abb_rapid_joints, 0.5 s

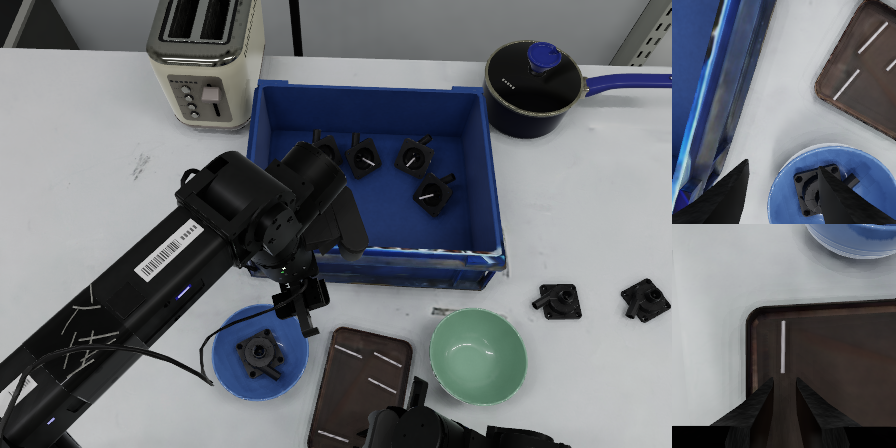R joints 74 70 36 -17 2 -2, 95 -2 36, 17 62 -77, 96 -27 0, 14. L joints -36 99 98 -79 4 34, 269 80 155, 7 -16 -99, -95 -30 -2, 39. Camera 41 32 776, 44 1 -90, 3 -100 0
T_ROB_R: MoveAbsJ [73.8,69.6,35.8,-16.9,2.0,-2.5], vmax, fine, tool0;
T_ROB_R: g_MoveTo 14.3;
T_ROB_L: MoveAbsJ [-36.4,98.9,97.6,-78.8,3.9,34.4], vmax, fine, tool0;
T_ROB_L: g_MoveTo 38.6;

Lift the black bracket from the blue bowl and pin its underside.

T_ROB_R: g_MoveTo 13.6;
T_ROB_L: MoveAbsJ [-36.8,91.6,85.4,-79.7,1.3,39.1], vmax, fine, tool0;
T_ROB_L: g_MoveTo 37.7;
